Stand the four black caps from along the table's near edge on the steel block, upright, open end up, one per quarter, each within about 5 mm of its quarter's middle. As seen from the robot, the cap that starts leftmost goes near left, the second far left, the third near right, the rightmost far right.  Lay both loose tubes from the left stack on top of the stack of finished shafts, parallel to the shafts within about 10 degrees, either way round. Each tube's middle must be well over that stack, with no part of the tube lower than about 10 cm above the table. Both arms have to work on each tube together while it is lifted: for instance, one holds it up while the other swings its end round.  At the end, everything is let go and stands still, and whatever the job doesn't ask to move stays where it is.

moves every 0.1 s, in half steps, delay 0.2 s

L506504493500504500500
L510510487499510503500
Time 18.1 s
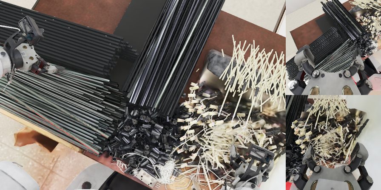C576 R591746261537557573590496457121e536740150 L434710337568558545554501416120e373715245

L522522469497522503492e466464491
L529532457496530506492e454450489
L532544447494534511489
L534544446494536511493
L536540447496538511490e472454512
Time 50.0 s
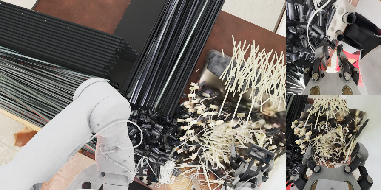C576 R591746261537557573590496457121e536740150 L488798243514599499489500401023e476666283

L499508498
L498510496e509506490
L498512496e509506490
L499508498
L499508498
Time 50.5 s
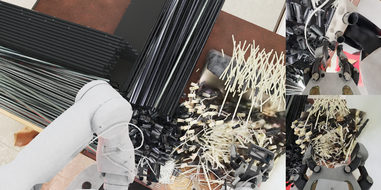C576 R591746261537557573590496457121e536740150 L488800243514599499489500401023e477668282

L497510499
L497512499
L499508498
L498506496
L499506498
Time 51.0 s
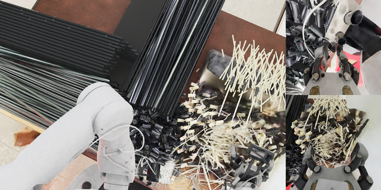C576 R591746261537557573590496457121e536740150 L488802243514599499489500401023e478669281

L499506498
hold
hold
hold
hold
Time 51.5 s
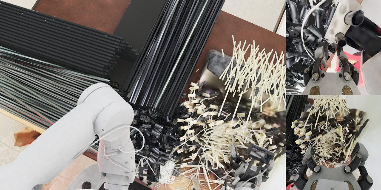C576 R591746261537557573590496457121e536740150 L488803243514599499489500401023e478670281

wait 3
L499500498
hold
L499500498499500498487
L499498498499500498487
L497498499500500500491
L498500501501500502494
L499500503500500500494
L501500502500500500494
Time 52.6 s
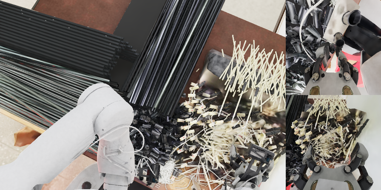C576 R591746261537557573590496457121e536740150 L488803242514599498488500401016e478670281

L501488502500498500504
L501478502
L501452502
L501434502
L505428502502508499500
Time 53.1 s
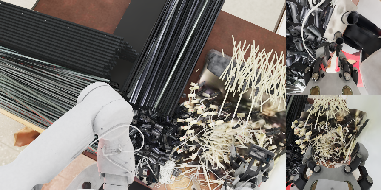C576 R591746261537557573590496457121e536740150 L488801242514599498489499401016e477667281

L510432502502516499500
L515454500500528500500
L520474500499536498500
L520486502502538499500e502478490
L520490507504538498500e497486499
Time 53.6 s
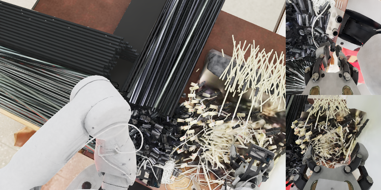C576 R591746261537557573590496457121e536740150 L490787241513599495474499403016e477653280

L524490501499536498500
L522492501500538500500
L522492506502538499500e499490498
L522492506502538499500e492498508
L522494501500536500500
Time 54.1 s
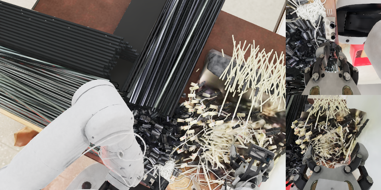C576 R591746261537557573590496457121e536740150 L494785241511599491442499419016e479648276

L523494499500536500500
L522494501501538497500e496500506
L523494503501538497500e488508518
L521496498500534500500
L523496497500536500500
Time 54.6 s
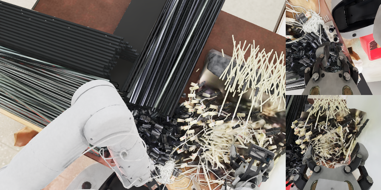C576 R591746261537557573590496457121e536740150 L499783241508599488417500444016e479647276

L522496499499538498500e495508509
L525496502501538497500e489514520
L523498499499534498500
L522498495498536501500
L521498498500538500500e500512504
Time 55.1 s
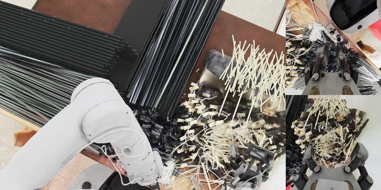C576 R591746261537557573590496457121e536740150 L504783241503599487403500476016e478649278

L525498502501538497500e495518513
L523500497497536499500
L522500495498536501500
L520508496500536500500
L520514496501538497500e504530505
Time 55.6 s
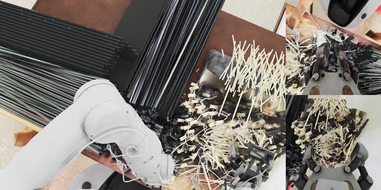C576 R591746261537557573590496457121e536740150 L508783240498599486401499510016e479652278

L508526494500524500500e497544514
L503530488498506501500
L501530491
L500518496
L498514496
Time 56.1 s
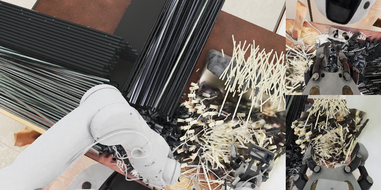C576 R591746261537557573590496457121e536740150 L511788239495599487405499531016e481659277

L499516498e497520508
L499516498e495522509
L498512496
L501510497
L501508497
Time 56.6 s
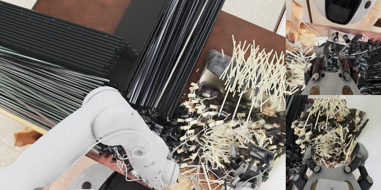C576 R591746261537557573590496457121e536740150 L510792238495599487405499532016e481663277

L500508500
L499508498
L499508498
L501504497
hold
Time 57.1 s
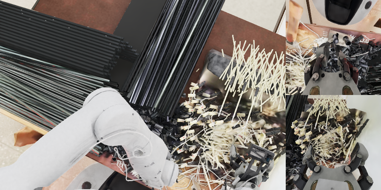C576 R591746261537557573590496457121e536740150 L510794238495599487405499531016e481665277

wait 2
L498500496
L495500493
L492504492
L495506493
L497504497
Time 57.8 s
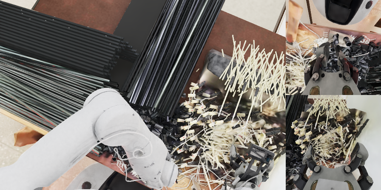C576 R591746261537557573590496457121e536740150 L510795238496599487405500531016e481665277

hold
L500500500500502500514
L500500500500502500507
hold
hold
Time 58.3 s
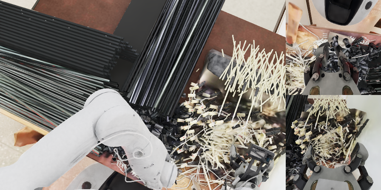C576 R591746261537557573590496457121e536740150 L510795237495599487405500532022e481666277

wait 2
L500490500
L500480500
L500458500
L498442501
L485456511499494498500
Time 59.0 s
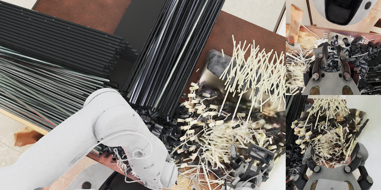C576 R591746261537557573590496457121e536740150 L509793237495599487405499532024e481664277

L468476518501490497500
L446492527504482500500
L435496530504480500500
L428500535504478500500
L451500523503486501500
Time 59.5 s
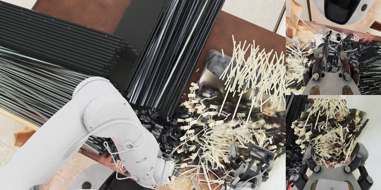C576 R591746261537557573590496457121e536740150 L503786241497599489403500524024e476656282

L453500522503486501500
L446502527504480498500
L428504535504476500500
L449502522503484501500e483488512
L450508521503486501500e490494507
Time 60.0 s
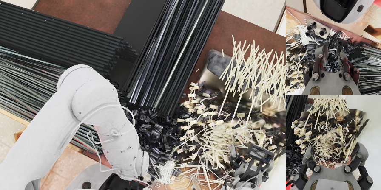C576 R591746261537557573590496457121e536740150 L489786248500600492400501508024e469655288

L450514526503486501500
L446518525503486503500
L460514517501490502500
L471516508
L479520507
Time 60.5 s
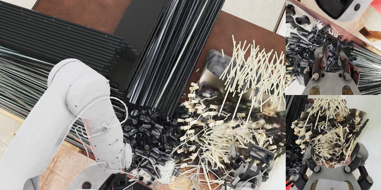C576 R591746261537557573590496457121e536740150 L477789255500600495400500496024e465655292

L485520504e512510493
L487516506e517506488
L489514505
L492512506
L496508500
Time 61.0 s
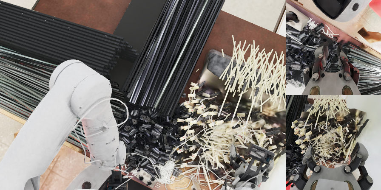C576 R591746261537557573590496457121e536740150 L473793256500600494400500495024e466657292

L496506500
L496506502e515500489
L494508502e518500486
L495508504
L498506505
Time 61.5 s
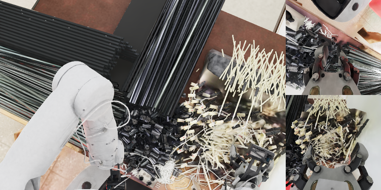C576 R591746261537557573590496457121e536740150 L472795256500600494400500494024e467658291

hold
hold
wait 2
L499504498
L499508498
L499510498
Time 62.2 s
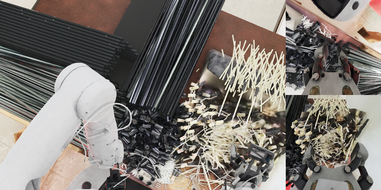C576 R591746261537557573590496457121e536740150 L471796257500600494400500494024e468659290

L501506497
L501506497e518502486
L502510499e521504482
L498510501
L499506503
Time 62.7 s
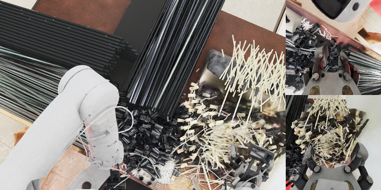C576 R591746261537557573590496457121e536740150 L471798256500600494400500494024e470660289

L497508499
L500510500
L500510500e513508490
L500506500e512504488
L498508501
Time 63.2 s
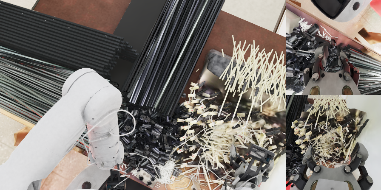C576 R591746261537557573590496457121e536740150 L471800256500600494400500494024e471662288

L501510502
L500510500
L500506500
L499506498
L500508500
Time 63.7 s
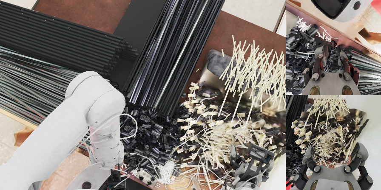C576 R591746261537557573590496457121e536740150 L471802257500600494400500494024e473664286

L500506500
hold
hold
hold
L499500498500500500486
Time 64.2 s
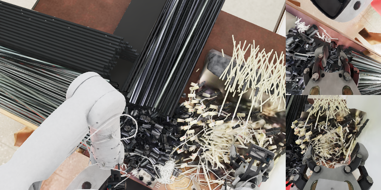C576 R591746261537557573590496457121e536740150 L471803257500600494400500494024e473665286

L500500500502500499486
L500498500500500500490
L497498499500500500493
L497500499500498500493
L498500501500498500493
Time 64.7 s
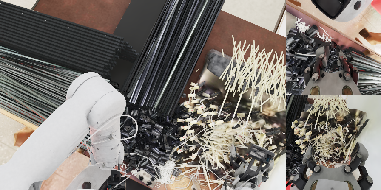C576 R591746261537557573590496457121e536740150 L471803257500600494400500494017e473665286

L498492501
L498484501
L500466500
L500454500
L501446502500500500504
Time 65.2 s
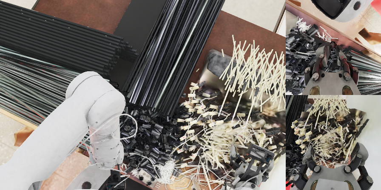C576 R591746261537557573590496457121e536740150 L471801256500600494400500494016e473663286

L499444503500500500490
L514462496500504500490
L529482492500508500504
L552490484500514500500
L568490482502518499500
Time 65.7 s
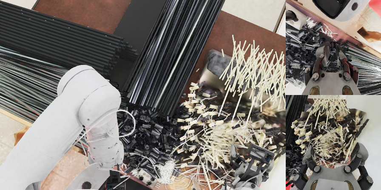C576 R591746261537557573590496457121e536740150 L473791256500600494400500496016e472653286

L570490481501516497490e511500489
L567494480501516497490e505506496
L571496478499518498504
L570496476499518498500
L563500480500516500500
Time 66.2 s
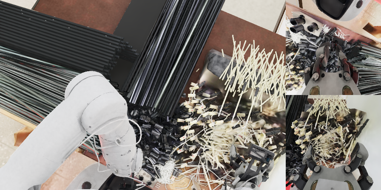C576 R591746261537557573590496457121e536740150 L487789251499600495401499510016e475652282

L550506481500514500490e506524499
L540508483499510498490e499530509
L530506485499506498504
L526504489500506500500
L515502494
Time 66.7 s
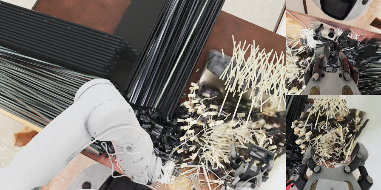C576 R591746261537557573590496457121e536740150 L500790247499600495403500523016e479656279

L505506496e493516509
L498510494e492520512
L497512493
L498510496500500500490
L499510498
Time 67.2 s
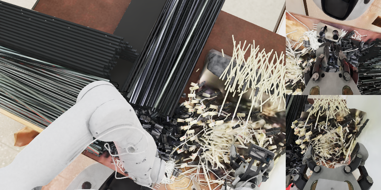C576 R591746261537557573590496457121e536740150 L502792245498600495403500525016e479659279

L499506498500500500504
L499506498
L499508498
L499506498
hold
